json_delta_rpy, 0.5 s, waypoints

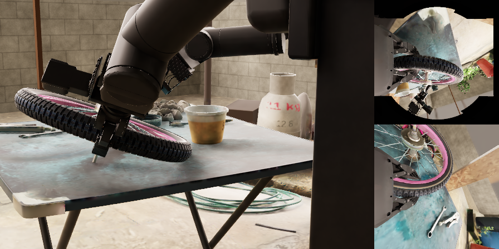R 503 111 64, 14 82 -55, 87 -37 -32, 55. L 212 262 89, 81 -23 -54, 35 -54 77, 47. Camera -652 706 296, 79 -59 -19, -60 -80 0

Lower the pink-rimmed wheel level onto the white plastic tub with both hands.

{"right": {"position": {"x": 0.7, "y": -36.0, "z": 75.3}, "rotation": {"roll": -8.5, "pitch": 2.6, "yaw": -2.0}, "grip": 0.13}, "left": {"position": {"x": 6.6, "y": -24.2, "z": 63.8}, "rotation": {"roll": -8.9, "pitch": 2.8, "yaw": -2.0}, "grip": 0.04}}
